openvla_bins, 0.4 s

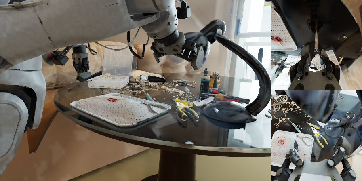R 129 -81 546, 45 44 78, 82 14 -55, 121. L -236 -51 822, 2 97 25, -75 -15 64, 8. Camera 198, 1 -98 -21

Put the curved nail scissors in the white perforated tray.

128 128 128 128 128 128 255 150 134 88 126 131 130 0
